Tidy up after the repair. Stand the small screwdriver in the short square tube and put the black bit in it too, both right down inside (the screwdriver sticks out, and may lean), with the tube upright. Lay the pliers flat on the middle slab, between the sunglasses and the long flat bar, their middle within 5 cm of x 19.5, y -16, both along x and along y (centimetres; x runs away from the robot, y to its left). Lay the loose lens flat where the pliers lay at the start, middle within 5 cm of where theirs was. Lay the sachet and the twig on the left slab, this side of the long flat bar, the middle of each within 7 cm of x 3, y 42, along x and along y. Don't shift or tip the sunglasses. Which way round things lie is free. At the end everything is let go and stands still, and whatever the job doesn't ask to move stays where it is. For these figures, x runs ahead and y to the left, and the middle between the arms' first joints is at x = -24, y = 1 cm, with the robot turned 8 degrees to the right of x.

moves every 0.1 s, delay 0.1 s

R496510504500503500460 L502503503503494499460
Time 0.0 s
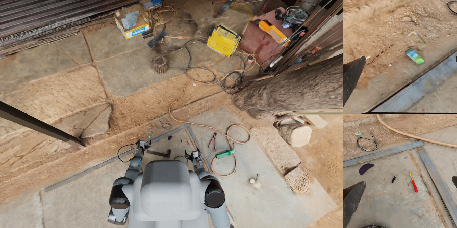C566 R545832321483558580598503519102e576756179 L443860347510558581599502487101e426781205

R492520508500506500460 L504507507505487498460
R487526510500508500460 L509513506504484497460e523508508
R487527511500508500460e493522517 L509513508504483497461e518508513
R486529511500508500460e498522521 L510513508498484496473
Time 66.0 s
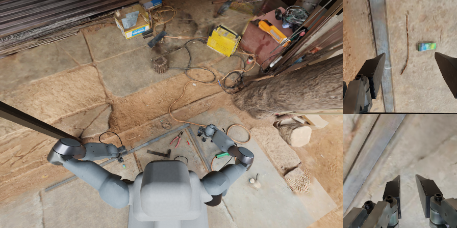C566 R581874346497600497550504587020e615744285 L396850301500600500542500409059e369690284

R497498499499508494500e486459545
R487497499499509495500e479468542
R477498501499512497500
R479499502500507498500
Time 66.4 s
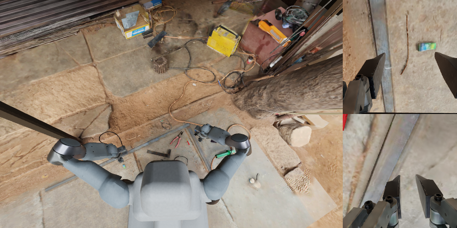C566 R572874346500600494566504575020e608729304 L396850301500600500542500409059e369690284

R479499501500509498500e480490521
R472500499499513498500e476491523
R475499502500508498500
R479501501500508498500
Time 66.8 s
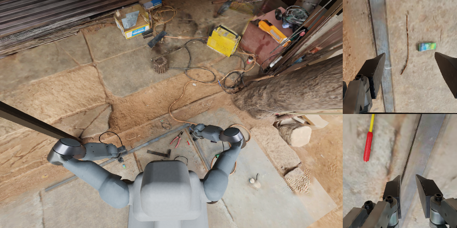C566 R561873345501600494576503565020e599726312 L396850301500600500542500409059e369690284

R477503499500511499500e485503510
R472502501500509500500
R489501502500504499500
R491502502500504499500
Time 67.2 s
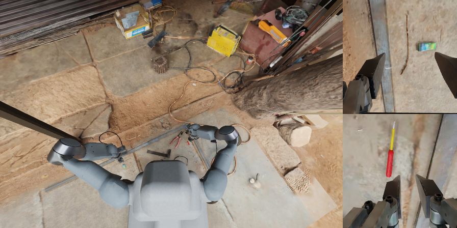C566 R553874345501600493583503555020e594727315 L396850301500600500542500409059e369690284

R490503501500506499500e484496511
R486503501500505500500e480493514
R495502504501503498500
R498502504501503498500
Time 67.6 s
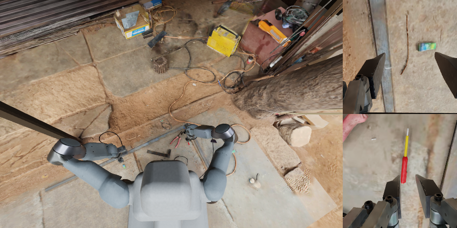C566 R548875344501600492587503549020e589726318 L396850301500600500542500409059e369690284

R495502503500503499500e486494509
R492502502500503500500e482492511
R496501504501502499500
R499501503
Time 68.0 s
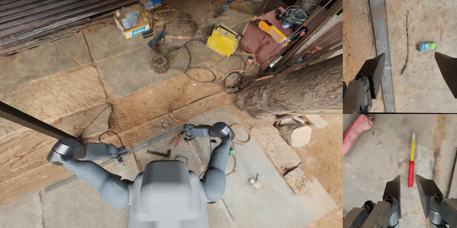C566 R545876344501600491589503545020e584725321 L396850301500600500542500409059e369690284

R499501503e491496505
R500501502e492496505
R503499504
R503499503
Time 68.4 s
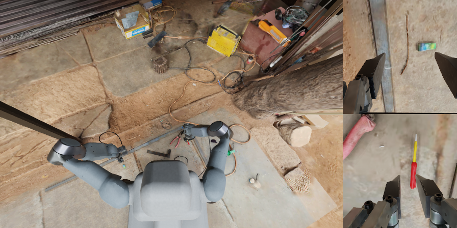C566 R545877344502600491590502544020e582724322 L396850301500600500542500409059e369690284

R501500503
R501500502
R501500502
R501500502
R501500502
R501500502
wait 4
R501502500500502500500
R502505500500503500500
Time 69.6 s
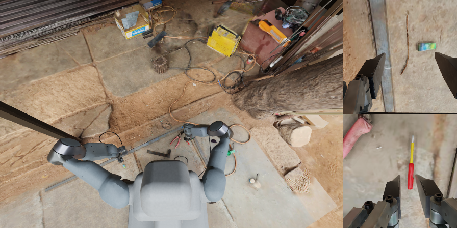C566 R545877345502600492590502543020e581724322 L396850301500600500542500409059e369690284

R503506500
R503507500500502500500e488498505
R502507500500503500500e486497506
R505505501
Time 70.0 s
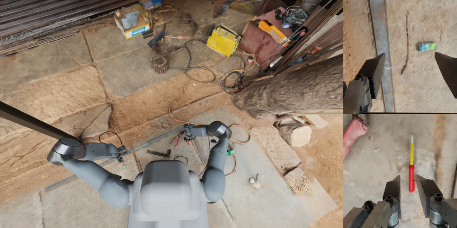C566 R545879345501600492592502540020e580725323 L396850301500600500542500409059e369690284

R505506501
R501507500500501500500
R501507499
R501506499e490501503
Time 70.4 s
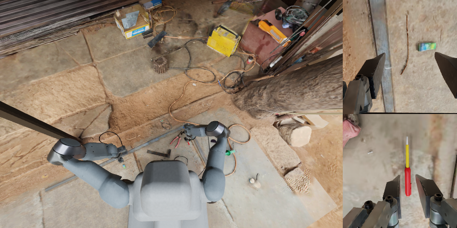C566 R547882345502600492592502539020e577726324 L396850301500600500542500409059e369690284

R500506499e489500504
R502505500
R502504501
R501504499
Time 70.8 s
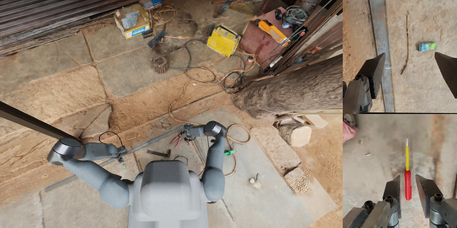C566 R547883345502600492592502539020e575727324 L396850301500600500542500409059e369690284

R500505499
R501505499
R500500500
hold
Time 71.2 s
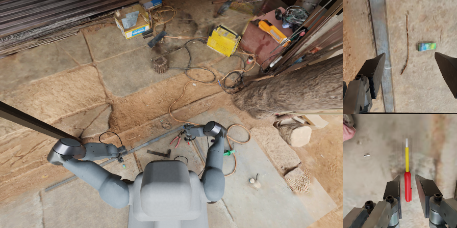C566 R547884345502600491592502539019e574727324 L396850301500600500542500409059e369690284

R500499500
hold
R501500499500500500480
R501500499500500500480
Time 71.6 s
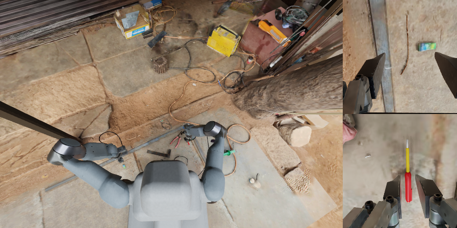C566 R546884346501600492592502539010e574727324 L396850301500600500542500409059e369690284

R501500499499500500489
R500500498499500500493
R500500500500500500493
R500500499500500500493
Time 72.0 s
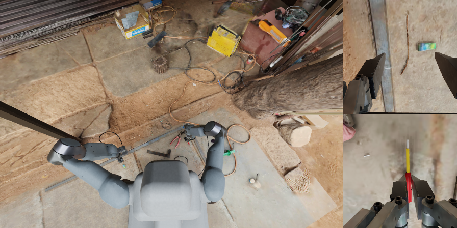C566 R547884345501600491592502539007e575727324 L396850301500600500542500409059e369690284

R500496499
R500492499
R500483500
R500476499
R499483499
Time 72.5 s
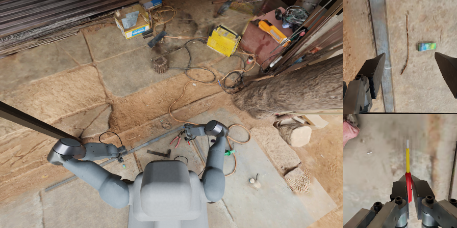C566 R547878346501600492592502538007e576723325 L396850301500600500542500409059e369690284

R499494498e498492502
R499500497e496497502
hold
hold
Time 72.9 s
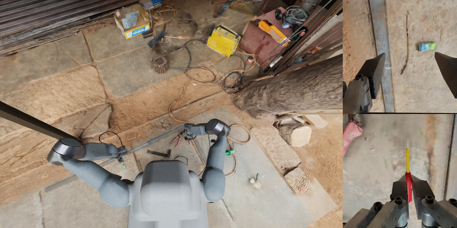C566 R547876345501600491592502539007e577719325 L396850301500600500542500409059e369690284

hold
R492495494504497504493
R484490489509494508493
R480487480510492510493
R477487477510492511493
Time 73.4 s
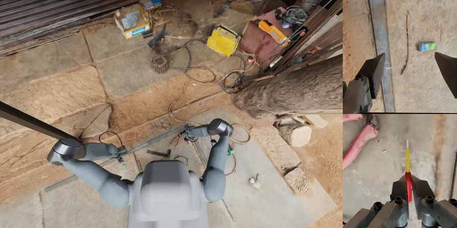C566 R541873344492600503589506545007e582716324 L396850301500600500542500409059e369690284

R476489477510492512493
R477492477510492512493
R477493477510492511493
R477494476510491511493
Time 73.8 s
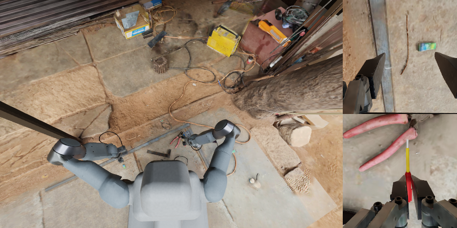C566 R532869338476596516582511556007e589715321 L396850301500600500542500409059e369690284

R477495476510491511493e518515487
R479496477510492511493e518518486
R477495479510493512493
R477495479511493512493
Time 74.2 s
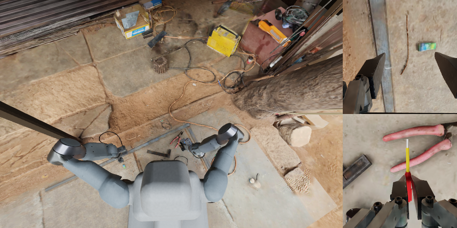C566 R522866331457586527572514568007e594720317 L396850301500600500542500409059e369690284

R480497478511493511493
R480498477510492511493
R480497480511492511493
R480497482511492511493e512529480
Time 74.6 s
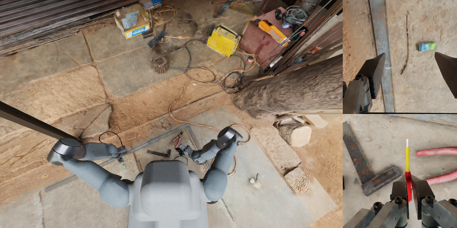C566 R511863323437569536559513580007e596730313 L396850301500600500542500409059e369690284

R480498481511492510493e517532474
R481496486511494511493
R480496486510494511493
R484498488509495508493e508526477
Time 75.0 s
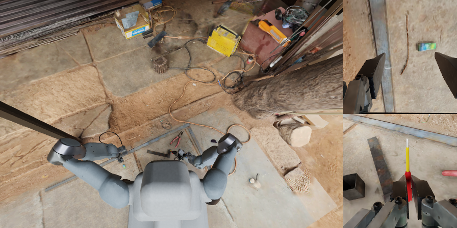C566 R502860316423551537547508588007e599740305 L396850301500600500542500409059e369690284

R488499491507496506493e513523473
R496500497504499504493
R495499498504499504493
R493498497504498504493e507512482
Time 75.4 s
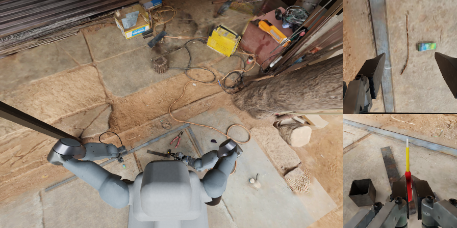C566 R498859313417542537543505590008e602747299 L396850301500600500542500409059e369690284

R493499496503498503493e510513479
R497500499503499503493
R495499498504499503493
R494499497504498503493e505511484
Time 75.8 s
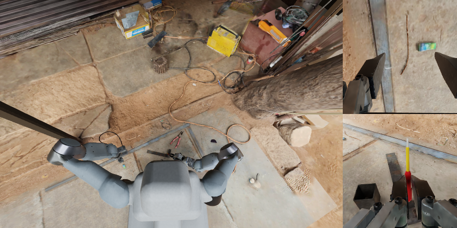C566 R496859311415537536540503592008e603751294 L396850301500600500542500409059e369690284

R494499496503498503493e507511481
hold
hold
hold
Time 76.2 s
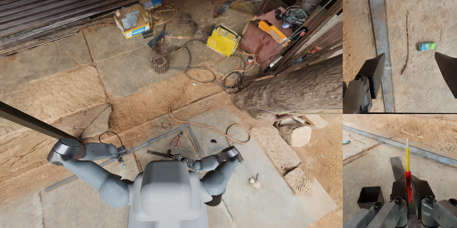C566 R494858310413534535538501593008e604754289 L396850301500600500542500409059e369690284

hold
hold
R489500491
R477500481
R472498477e497515485
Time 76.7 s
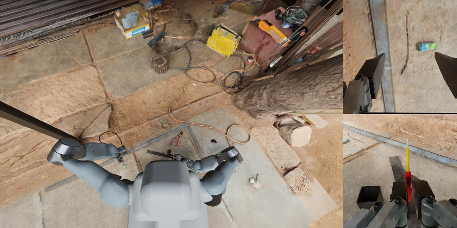C566 R492859308413534536538500592008e604755288 L396850301500600500542500409059e369690284

R472502478e496519481
R474508480
R474509481
R488520489
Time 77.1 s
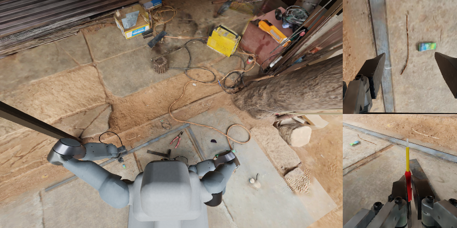C566 R479861298413533535538501593008e600763282 L396850301500600500542500409059e369690284

R500531496e489520480
R506531500e493518478
R505517501500502499514
R501505502500501500512
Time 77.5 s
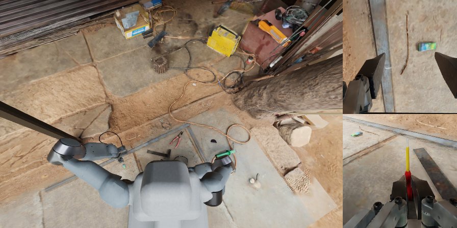C566 R480870297413534536538501592009e596769278 L396850301500600500542500409059e369690284

R499500501500500500509
hold
hold
hold
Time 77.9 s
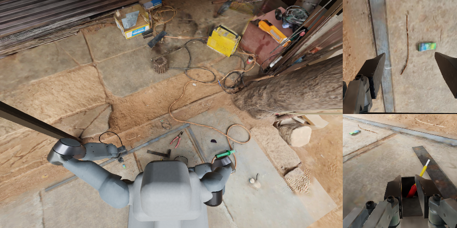C566 R480871297413534536538501593018e597769277 L396850301500600500542500409059e369690284

hold
R508478496
R518458492
R513468493
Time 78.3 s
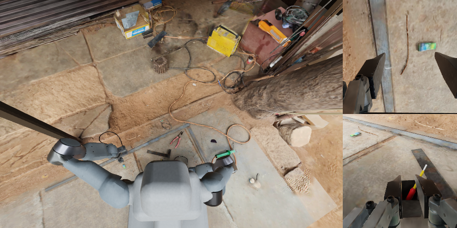C566 R485863296413535536538500592018e600766277 L396850301500600500542500409059e369690284

R500486496e510495493
R496497498e502502493
hold
hold
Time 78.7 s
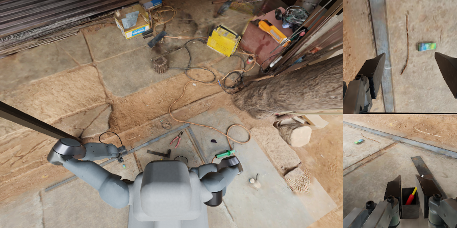C566 R484860295413534536538501592018e606762276 L396850301500600500542500409059e369690284

hold
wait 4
R506484497500500500540
R512469495500500500540
R515456494500501501530
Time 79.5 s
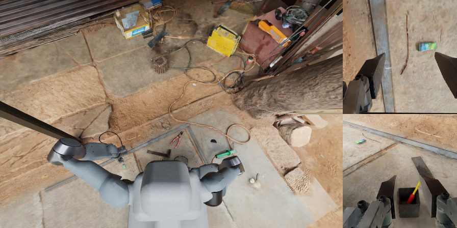C566 R488855294413534536538500592048e610759274 L396850301500600500542500409059e369690284

R513450492500500501511e533468483
R506467494e521480486
R500486500
R497496500
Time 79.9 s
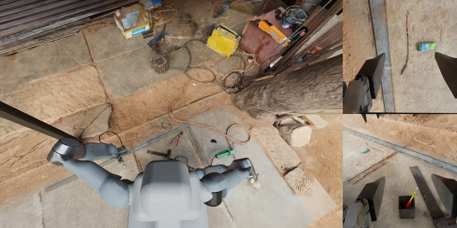C566 R491843292413534536538500592058e618750271 L396850301500600500542500409059e369690284

R498498500
R499498500
R499498500
R499498500
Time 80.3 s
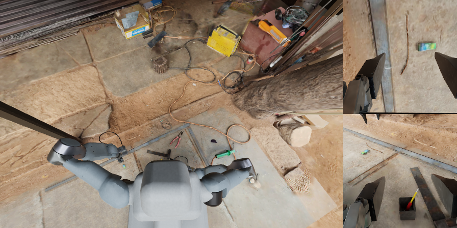C566 R491843292413534536538500593058e618750271 L396850301500600500542500409059e369690284

hold
hold
hold
hold
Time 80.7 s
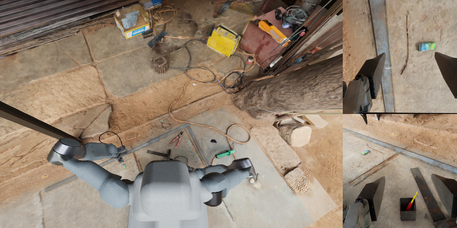C566 R491842292413534536538500593058e618750271 L396850301500600500542500409059e369690284

hold
hold
hold
hold
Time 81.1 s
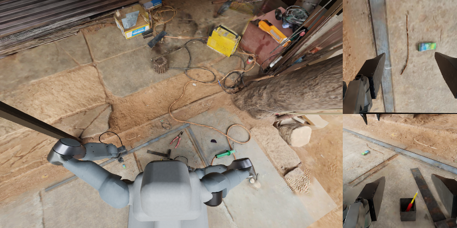C566 R491842292413534536538500593058e618750271 L396850301500600500542500409059e369690284

done
